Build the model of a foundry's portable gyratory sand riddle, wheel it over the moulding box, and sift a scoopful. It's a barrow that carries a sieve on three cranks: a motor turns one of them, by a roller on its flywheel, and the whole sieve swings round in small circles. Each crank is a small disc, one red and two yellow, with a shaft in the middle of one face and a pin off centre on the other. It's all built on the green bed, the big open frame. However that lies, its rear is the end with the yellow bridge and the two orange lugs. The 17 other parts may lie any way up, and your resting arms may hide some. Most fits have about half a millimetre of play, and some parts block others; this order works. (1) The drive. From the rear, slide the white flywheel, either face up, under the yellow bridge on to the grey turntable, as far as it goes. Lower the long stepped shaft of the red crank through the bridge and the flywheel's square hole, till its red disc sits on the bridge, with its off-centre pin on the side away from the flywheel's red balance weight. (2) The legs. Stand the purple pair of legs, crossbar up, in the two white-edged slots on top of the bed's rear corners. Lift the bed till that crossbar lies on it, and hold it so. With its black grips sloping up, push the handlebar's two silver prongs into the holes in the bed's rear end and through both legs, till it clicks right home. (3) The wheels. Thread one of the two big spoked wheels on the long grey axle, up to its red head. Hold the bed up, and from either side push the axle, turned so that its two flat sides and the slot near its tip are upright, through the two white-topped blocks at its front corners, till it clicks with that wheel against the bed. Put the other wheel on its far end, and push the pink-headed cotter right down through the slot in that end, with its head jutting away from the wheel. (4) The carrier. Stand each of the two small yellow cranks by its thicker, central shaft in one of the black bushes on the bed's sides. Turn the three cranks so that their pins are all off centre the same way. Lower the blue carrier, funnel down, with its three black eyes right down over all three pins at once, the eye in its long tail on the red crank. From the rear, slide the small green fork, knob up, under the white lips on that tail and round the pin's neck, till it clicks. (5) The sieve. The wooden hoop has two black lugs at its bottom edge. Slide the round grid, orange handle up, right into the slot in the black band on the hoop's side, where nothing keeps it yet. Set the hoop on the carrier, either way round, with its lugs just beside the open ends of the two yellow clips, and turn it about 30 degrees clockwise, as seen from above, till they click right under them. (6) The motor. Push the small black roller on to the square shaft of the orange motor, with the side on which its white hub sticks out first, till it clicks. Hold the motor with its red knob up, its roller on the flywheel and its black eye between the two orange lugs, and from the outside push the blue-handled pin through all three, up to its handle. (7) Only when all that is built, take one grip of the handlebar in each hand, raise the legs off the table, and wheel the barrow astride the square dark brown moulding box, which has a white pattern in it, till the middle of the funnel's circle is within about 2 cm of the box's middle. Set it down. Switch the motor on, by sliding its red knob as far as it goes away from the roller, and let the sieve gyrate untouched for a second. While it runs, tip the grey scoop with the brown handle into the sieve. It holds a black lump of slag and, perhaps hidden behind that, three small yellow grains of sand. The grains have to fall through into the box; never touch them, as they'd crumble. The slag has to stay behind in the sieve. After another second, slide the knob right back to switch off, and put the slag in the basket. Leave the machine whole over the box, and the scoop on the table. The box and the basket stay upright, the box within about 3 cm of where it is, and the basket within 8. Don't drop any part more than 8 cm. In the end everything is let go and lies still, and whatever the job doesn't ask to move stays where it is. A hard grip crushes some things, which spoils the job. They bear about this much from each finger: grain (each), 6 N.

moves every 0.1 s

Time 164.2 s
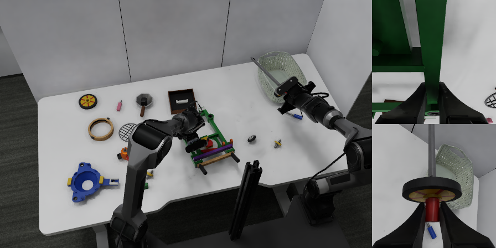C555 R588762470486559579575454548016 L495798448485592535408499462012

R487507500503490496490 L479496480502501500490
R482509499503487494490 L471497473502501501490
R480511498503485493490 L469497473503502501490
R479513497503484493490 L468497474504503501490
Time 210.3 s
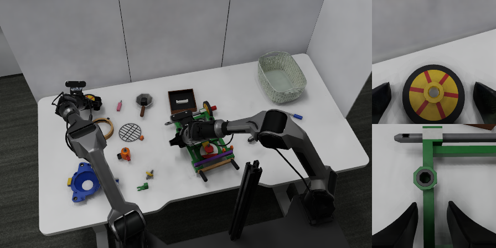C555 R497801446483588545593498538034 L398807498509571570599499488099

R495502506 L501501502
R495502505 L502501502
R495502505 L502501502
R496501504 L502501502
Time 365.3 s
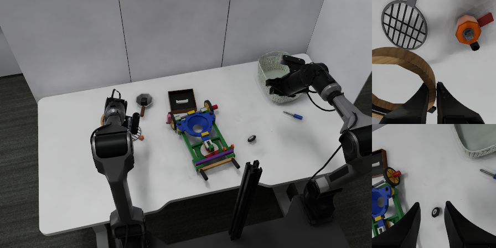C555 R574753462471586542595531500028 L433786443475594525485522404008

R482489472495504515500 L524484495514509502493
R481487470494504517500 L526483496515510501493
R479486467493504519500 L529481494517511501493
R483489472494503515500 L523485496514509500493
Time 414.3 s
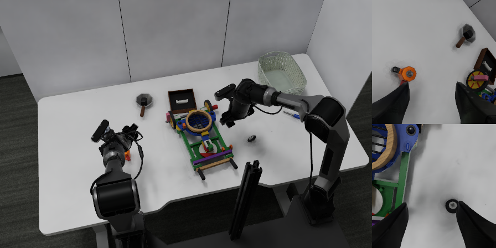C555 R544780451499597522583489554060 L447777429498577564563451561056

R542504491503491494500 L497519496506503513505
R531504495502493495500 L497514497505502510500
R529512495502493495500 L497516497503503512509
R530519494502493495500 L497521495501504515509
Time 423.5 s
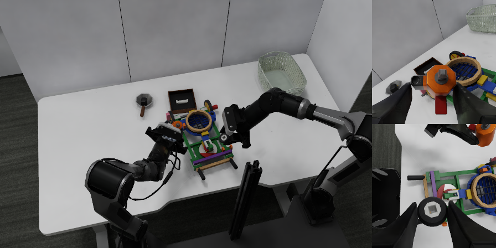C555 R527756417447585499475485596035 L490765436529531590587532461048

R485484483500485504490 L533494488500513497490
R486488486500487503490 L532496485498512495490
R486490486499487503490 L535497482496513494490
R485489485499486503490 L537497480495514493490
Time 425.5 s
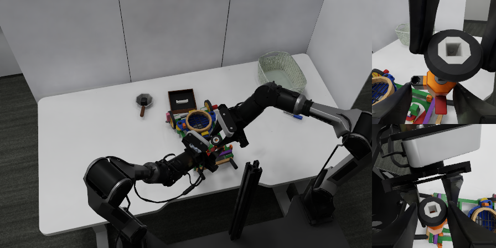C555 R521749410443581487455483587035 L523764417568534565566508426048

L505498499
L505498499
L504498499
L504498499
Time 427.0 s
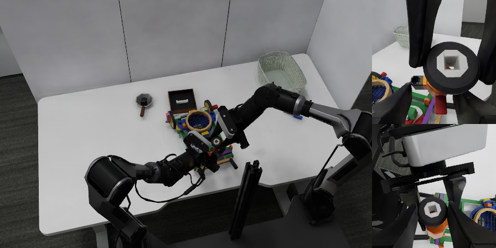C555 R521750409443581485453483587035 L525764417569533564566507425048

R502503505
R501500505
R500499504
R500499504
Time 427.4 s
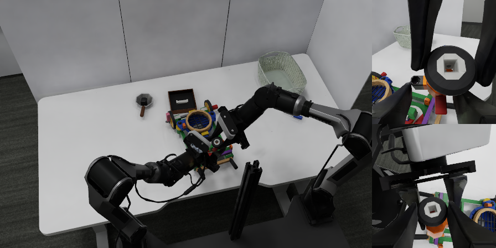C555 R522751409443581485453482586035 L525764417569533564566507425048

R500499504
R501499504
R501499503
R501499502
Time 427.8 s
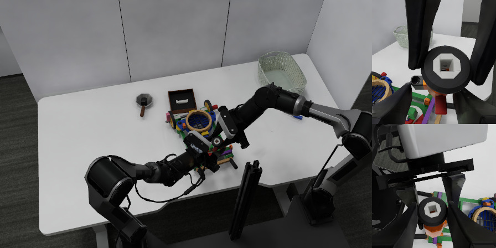C555 R522751410443581486453482587035 L525764417569533564566507425048

R500498501
R500498500
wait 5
R500500500501500499490
R501501500502500499490
R501502500
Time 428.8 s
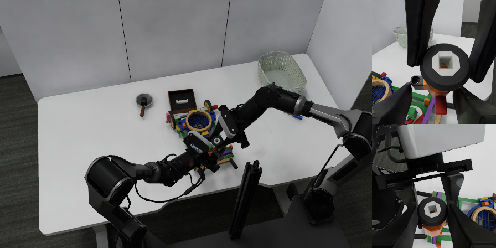C555 R522751411442581487454481587035 L525764417569533564566507425048

R501503501
R502504501
R502505501
R502504501
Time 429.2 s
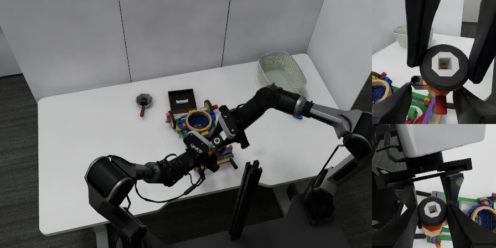C555 R522751411442581488454480587035 L525764417569533564566507425048

R501503501
R501502500
R501502500
R501502501
R501502501
R501502501
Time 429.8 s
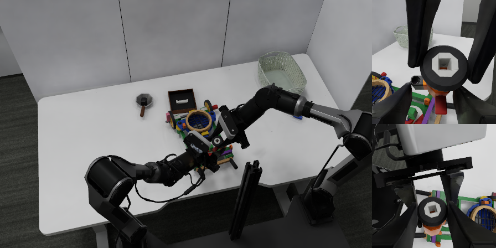C555 R522752411443581488454480587035 L525764417569533564566507425048

R501503502
R502504502
R502506503
R501504503
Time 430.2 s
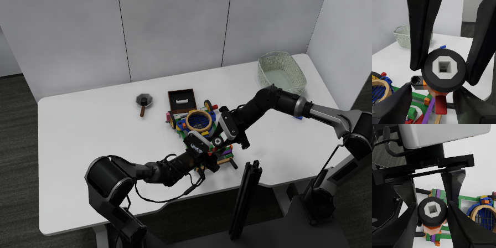C555 R523753411443581489453479586035 L525764417569533564566507425048

R501502501
hold
hold
R501503501
R502506503
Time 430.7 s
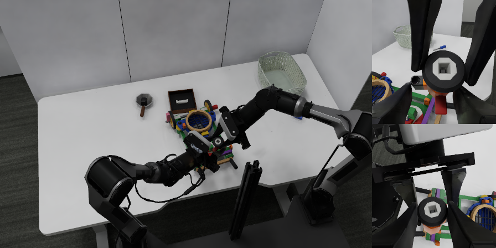C555 R523753411443581489453479586035 L525764417569533564566507425048

R501505502
R502507503
R502508503
R502508503
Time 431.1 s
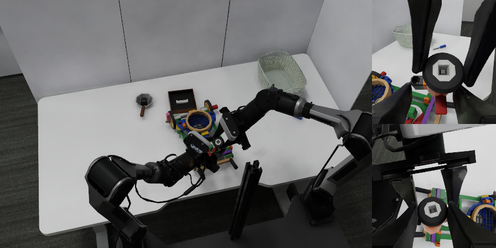C555 R523755412442581488453479586035 L525764417569533564566507425048

R502507504
R502506503 L500498501
R503505503 L500497501
R503505503 L500497501
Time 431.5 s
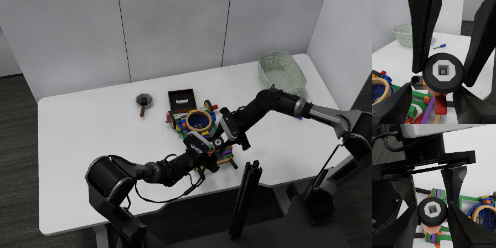C555 R523755412442580488453479586035 L524765417569534564566507425048

R503505503 L500498501
R503505503 L500498501
R503505503 L500498501
R502505503 L501498500
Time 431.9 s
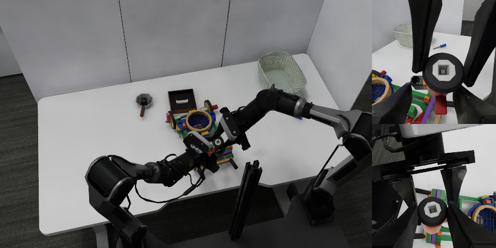C555 R523755412441580488454479586035 L524765417569534564566507425048

R502504502 L501498500
R502504502
R503505503
R503507503
R503508504
R502508503
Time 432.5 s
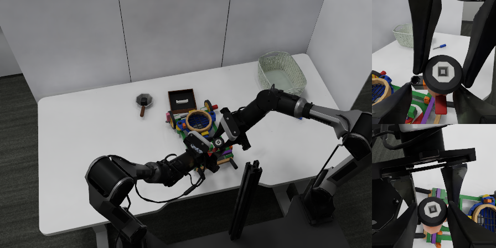C555 R523756412441580487454480586035 L525765417569534564566507425048

R502507503
R502506503
R502506503
R502506503
R502506503
R502506503
R502506503
R502506503
R501501502500500499520
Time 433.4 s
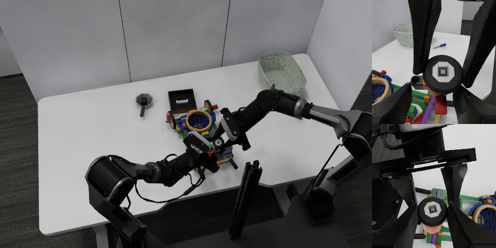C555 R523756412441580487454480586036 L524765417569534564565508425048

R500497500500500499520
R503493501500500499516
R504486497 L498505501
R510475497 L498506501498500502490
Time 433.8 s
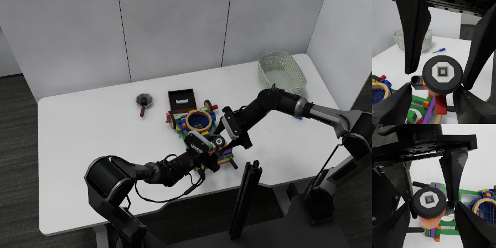C555 R525757414443581489454479587053 L525762417570531564565508425048

R516464498 L498506501498500502490
R511468497 L498506501
R505477495 L499506500
R499486494 L499505500
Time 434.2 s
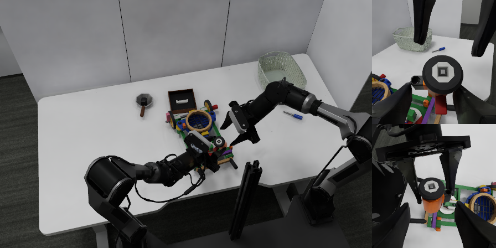C555 R530751415444582488454481587053 L525763417570532564565507425048

R497488495 L499504500
R496488495 L499503500
R496488495
R497490495
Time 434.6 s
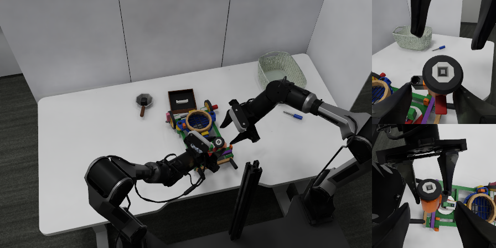C555 R530749415443581489454480587053 L525764417570533563565507424048

R498493496
R498496496
R499498497
hold
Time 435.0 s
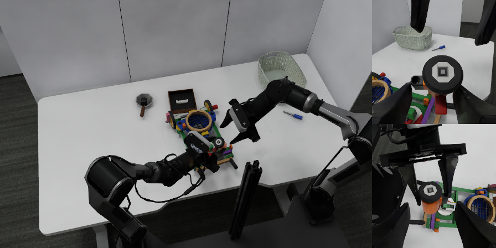C555 R530748415442581489454479586053 L525764417570533563565507424048

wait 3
R510507508499503499500 L501500502495497498490
R522513516499507498500 L502500503491495495490
R531519522498510497500 L502500505488493493490
R524516516498507498500 L502499504491494494490
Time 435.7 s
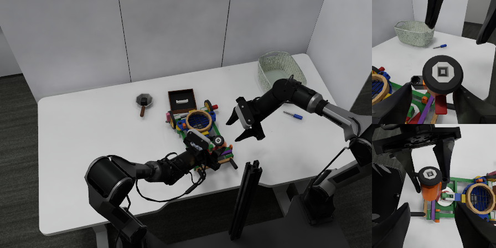C555 R535751419442581492461481590053 L525764418568535564569499427048

R524517516498507498496 L503499503491494494490
R527519518498508498500 L503499503490494494490
R532522521497510497500 L503499504488493493490
R523516515498507498500 L503499503491495494490
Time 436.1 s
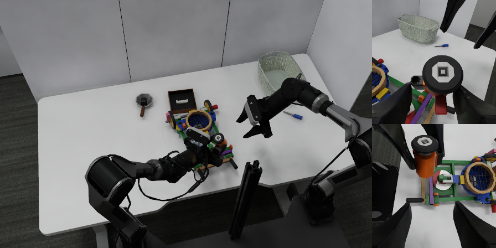C555 R544756426443582496470484594050 L525764419566538565573487433048

R524516514498507498500 L503499503491494494490
R528518517498509498500 L503499504489493493490
R533522521497510497500 L503499504488492492490
R524517514498507498500 L503499503491495494490
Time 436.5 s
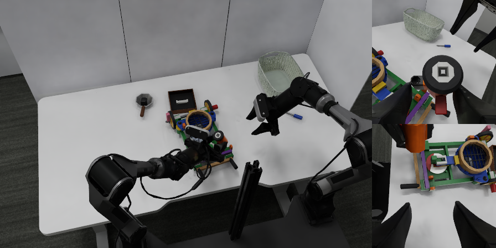C555 R552760432444583501479485597050 L526764420564541565577475441048

R524517514497507498495 L503499502491495494490
R527520517496509498495 L504499503490494493490
R532524521496510497500 L504499504488493492490
R523521514496507497500 L503499502491495494490
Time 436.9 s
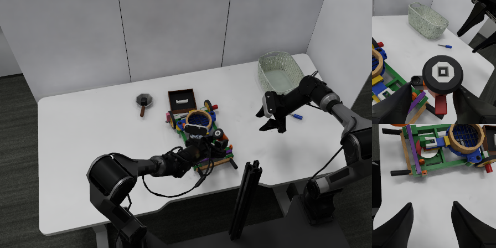C555 R561764437445584505489487599045 L526765422562544565578464449048

R524521515496507497500 L503499502491494494490
R528523518496509497500 L503499503490493494490
R534526522496511497500 L503498504488492493490
R524522515497508498500 L503498502491495494490
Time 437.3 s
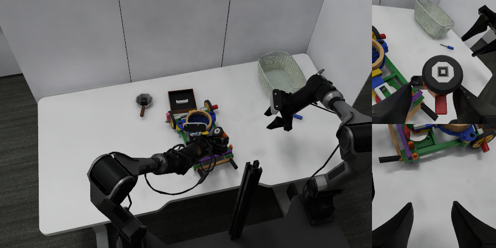C555 R568768442448585506497491600045 L527765423560547565579455458048

R524522516497508498500 L503499501491495494490
R528523519497509498500 L503500502490494493490
R533526523496511497500 L503499504489493492490
R525520517497508498500 L503499503492495494490
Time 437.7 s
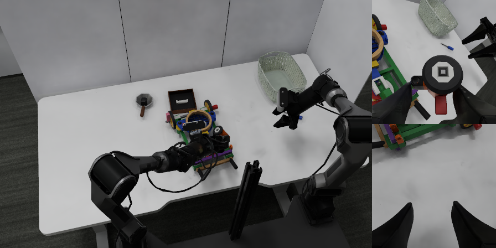C555 R577774448450586509508494600045 L528765423560549563578444470048

R525519518498508498494 L502498503491494494490
R529520522498509497494 L502499504490493494490
R534522525498511497500 L502499504489492492490
R526518519499508497500 L502499503492494494490
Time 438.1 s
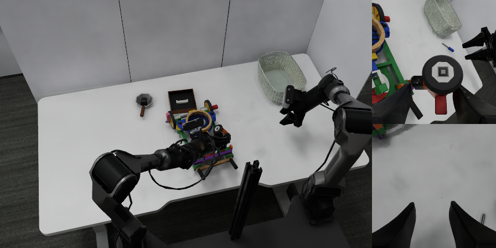C555 R585779454452587512518497598040 L528765424559552562575437481048

R527518519499508497500 L502499503491494494490
R530520521498509497500 L502499504490494493490
R535523524497510497500 L502498504488492492490
R527519517498507497500 L502499503491494494490
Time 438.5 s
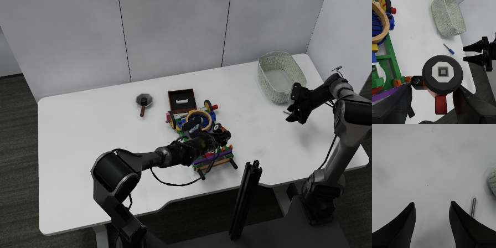C555 R593784461455588515528498596040 L529765425558555561571430495048

R528519517498508497500 L502499503493495495490
R531521518498509496500 L502499503491494494490
R537524522497511496500 L503499504489493492490
R528520516497508496500 L502498503491495494490
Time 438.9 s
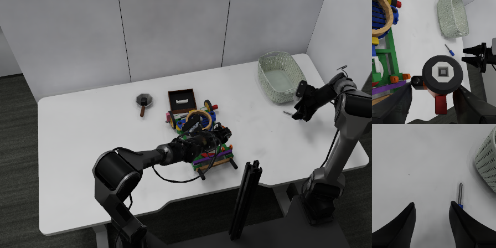C555 R601789467458589518537499593040 L529765426557557559566426507048

R529520516497508496500 L502499503491494494490
R531521517497509496500 L502499503491494494490
R537524521497511496500 L502499503490494493490
R529520515497508497500 L502498502492496494490
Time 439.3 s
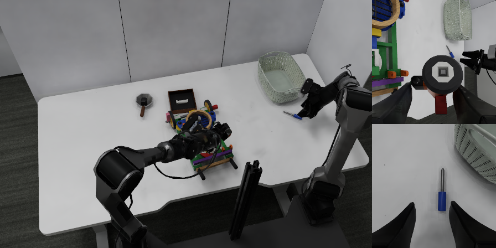C555 R610794474462590519546501589040 L530765427557559557561423519048

R518514507498504497500 L502498503489494492490
R509509501 L503499504486492490490
R506507499 L504499505483490488490
R506507499 L504499505482490487490
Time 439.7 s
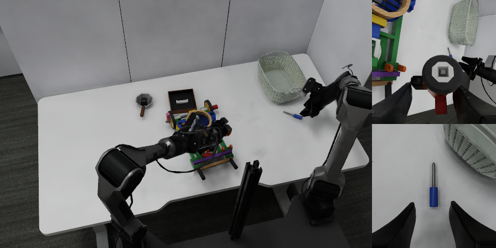C555 R612795475463591520548501588040 L530765429557562554550422538048

R506507499 L504499505482490486490
R505506499 L505499504482490486490
R504503500 L506499504482490487490
R502501500 L506499503482490487490
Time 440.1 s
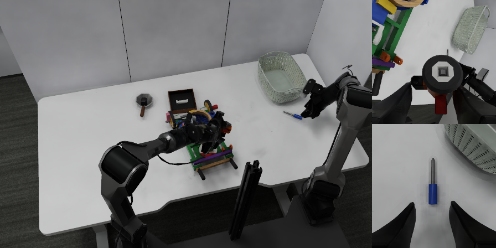C555 R613797475464591519548501588040 L531765431559564550531425559048

L505499503481490487490
L505499502481490487490
L506499502480490487490
L506499502480490487490
